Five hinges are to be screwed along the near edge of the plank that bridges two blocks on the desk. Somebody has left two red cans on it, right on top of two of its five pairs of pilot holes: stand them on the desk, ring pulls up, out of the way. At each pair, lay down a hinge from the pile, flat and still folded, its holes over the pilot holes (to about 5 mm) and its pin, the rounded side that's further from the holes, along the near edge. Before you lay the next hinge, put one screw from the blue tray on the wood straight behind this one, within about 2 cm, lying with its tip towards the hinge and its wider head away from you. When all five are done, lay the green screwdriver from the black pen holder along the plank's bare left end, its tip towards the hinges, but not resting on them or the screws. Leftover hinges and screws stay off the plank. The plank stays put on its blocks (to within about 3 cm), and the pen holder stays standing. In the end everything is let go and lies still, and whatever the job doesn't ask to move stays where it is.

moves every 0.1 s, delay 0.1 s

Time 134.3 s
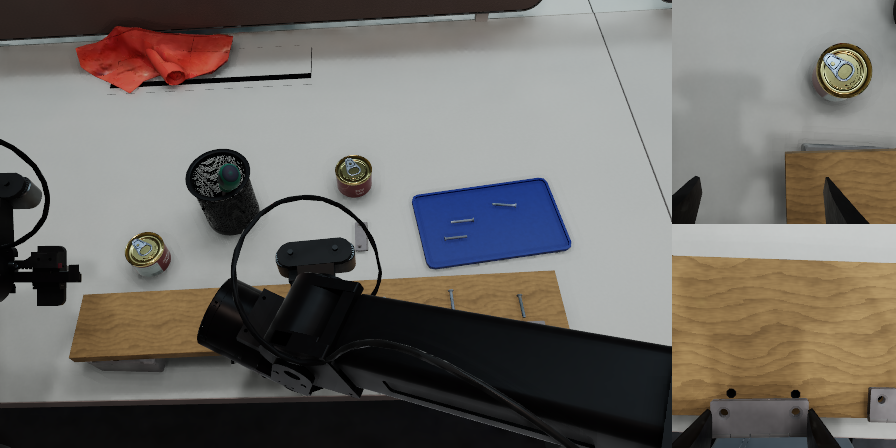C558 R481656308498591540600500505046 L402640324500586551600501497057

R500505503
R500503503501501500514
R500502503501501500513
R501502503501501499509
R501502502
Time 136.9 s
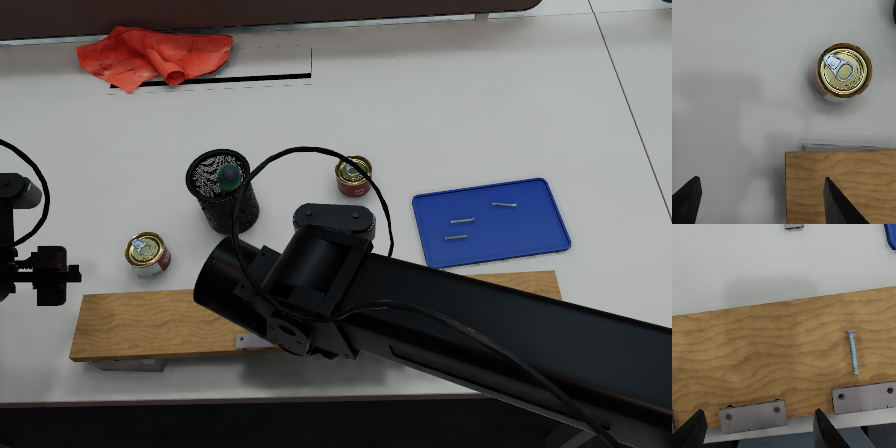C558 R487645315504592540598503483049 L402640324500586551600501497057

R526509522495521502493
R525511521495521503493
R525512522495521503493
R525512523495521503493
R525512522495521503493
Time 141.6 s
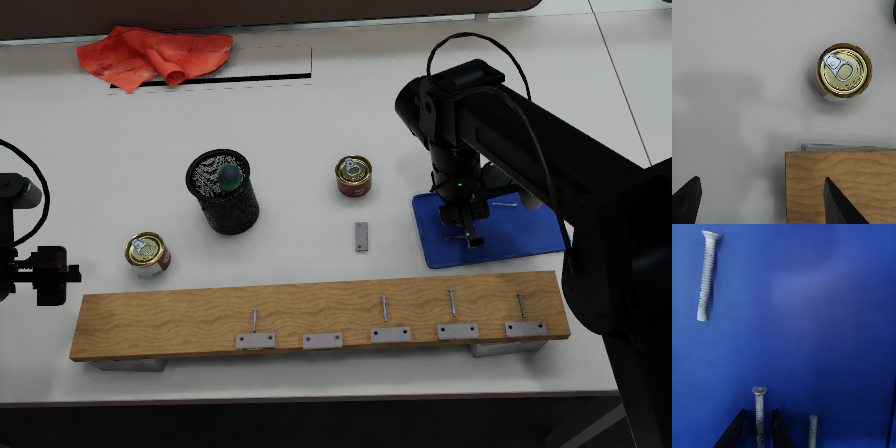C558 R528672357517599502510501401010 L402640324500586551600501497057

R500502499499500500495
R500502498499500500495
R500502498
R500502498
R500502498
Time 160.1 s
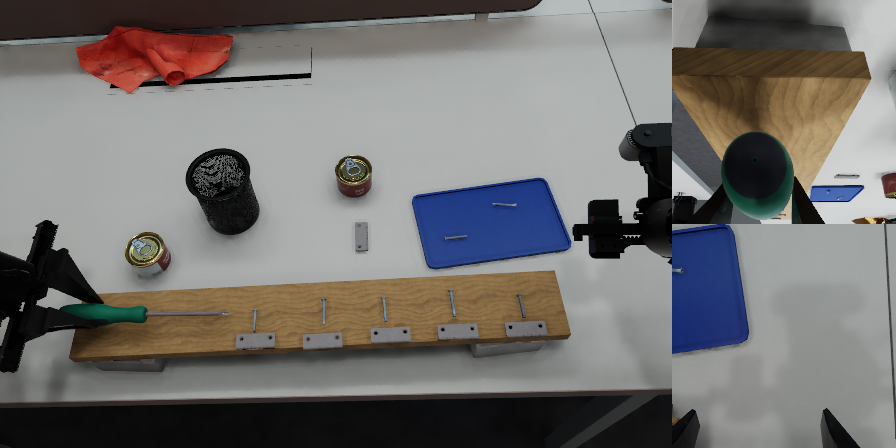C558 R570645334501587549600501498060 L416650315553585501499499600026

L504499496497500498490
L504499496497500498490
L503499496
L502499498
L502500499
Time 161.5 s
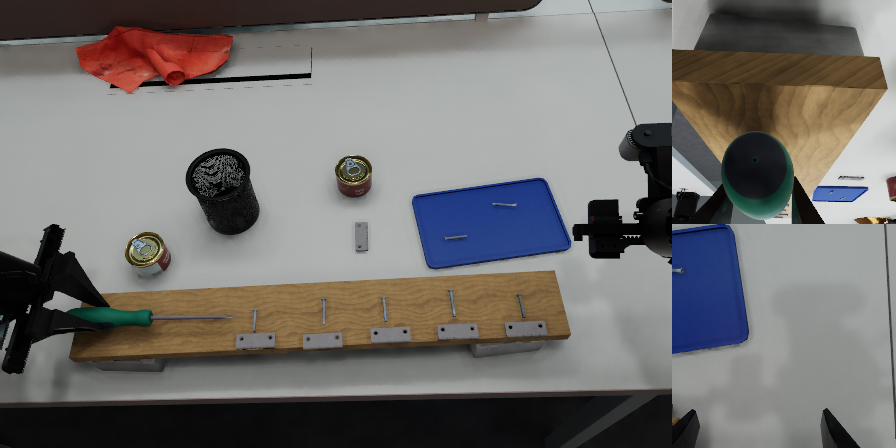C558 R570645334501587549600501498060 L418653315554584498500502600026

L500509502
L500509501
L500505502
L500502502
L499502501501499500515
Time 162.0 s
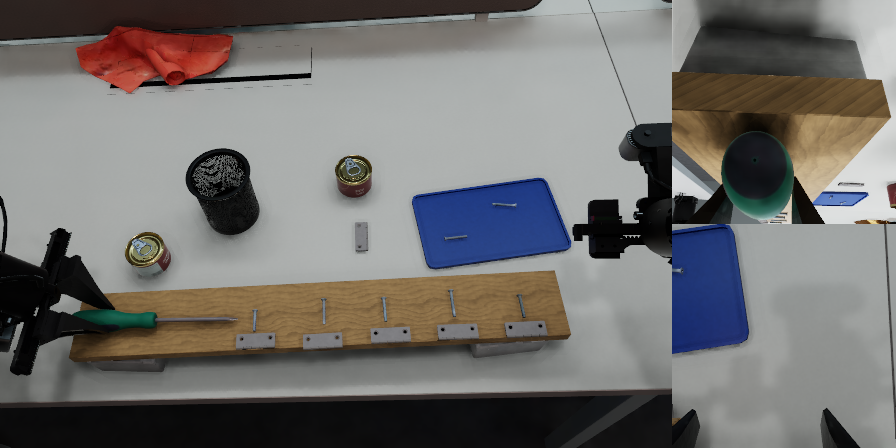C558 R570645334501587549600501498060 L418655315554584499499502600026

L499502501501499500515
L499501501501500500511
hold
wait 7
L497490500
L494479500
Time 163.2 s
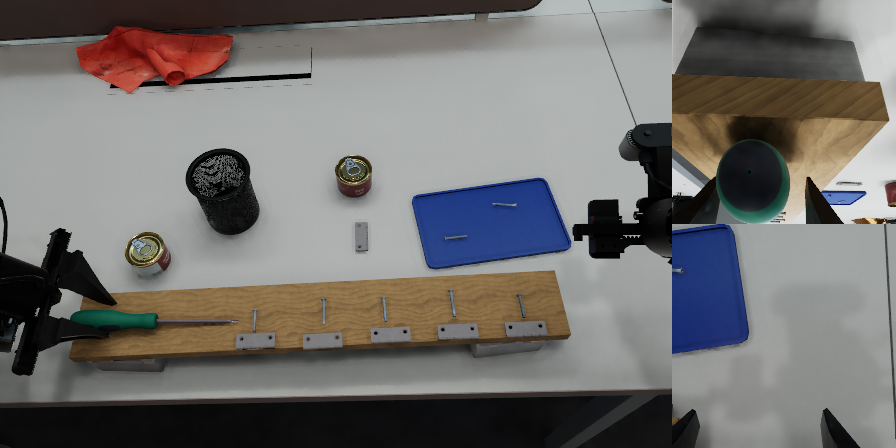C558 R570645334501587549600501498060 L417655316555584500499501600039

L490472499504500500500
L489471497508500499500
L486473497512501499500
L484475499516501498500
L482477500517501498521
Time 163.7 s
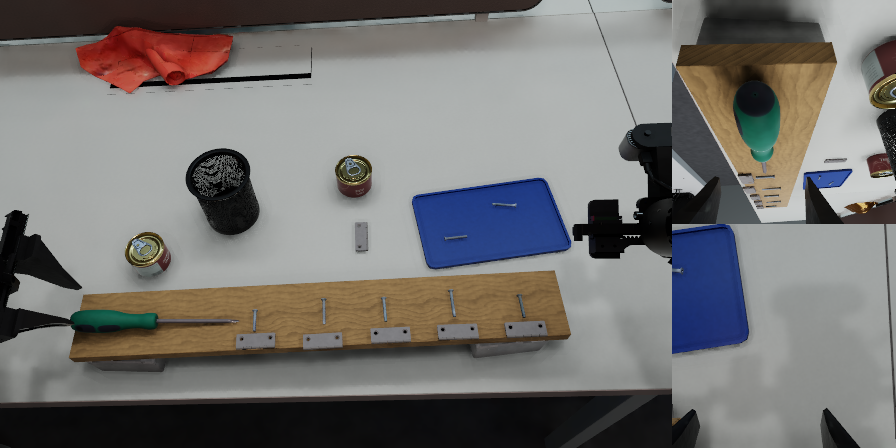C558 R570645334501587549600501498060 L410643315554583512498487599039

L481477500518502498521
L490485501512502498512
L498492500506502499500
L503497501
L503497501
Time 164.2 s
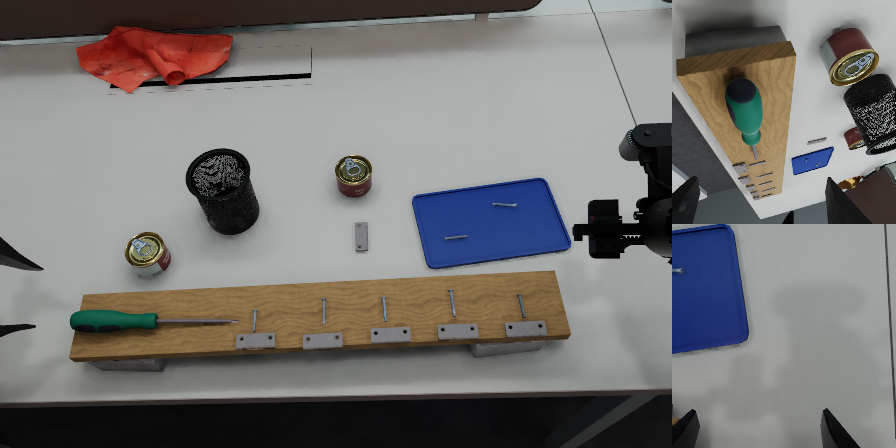C558 R570645334501587549600501498060 L405637315555580523499473596059

L502497501
L502498501
L502498501
hold
hold
hold
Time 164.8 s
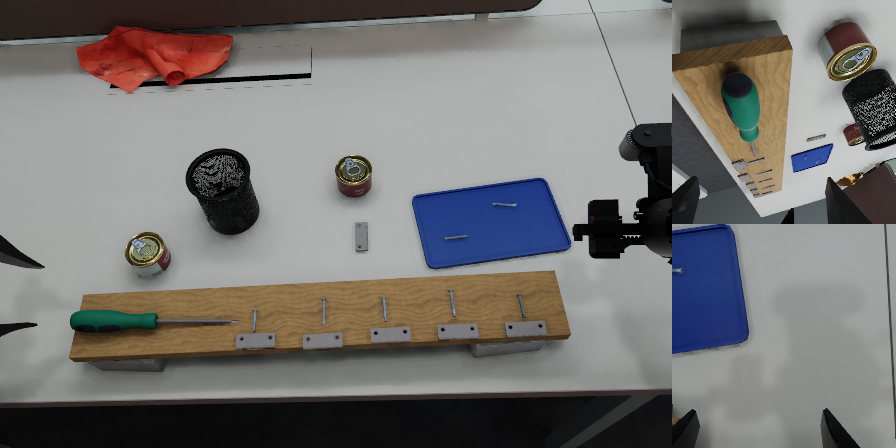C558 R570645334501587549600501498060 L405637315555580524499472596059

hold
hold
hold
hold
hold
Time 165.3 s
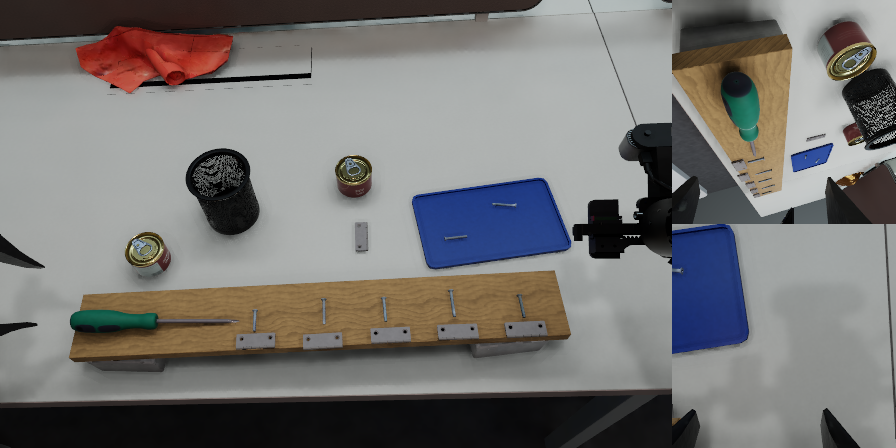C558 R570645334501587549600501498060 L405637315555580524499472596059

hold
hold
hold
hold
hold
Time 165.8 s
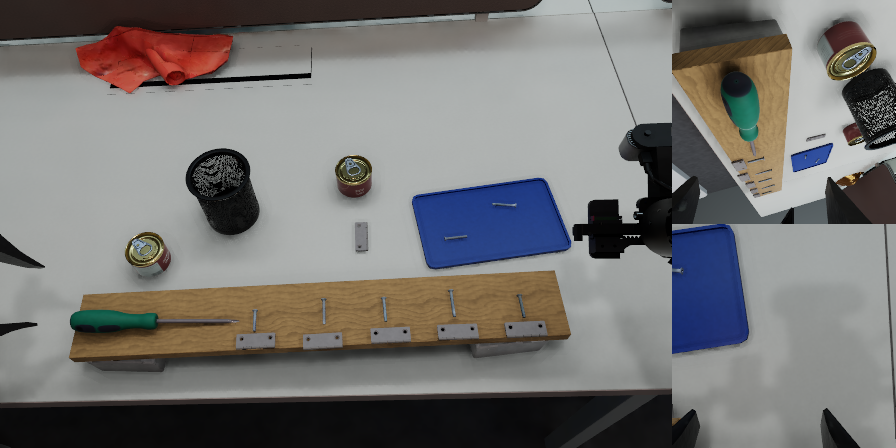C558 R570645334501587549600501498060 L405637316555580524499472596059

done
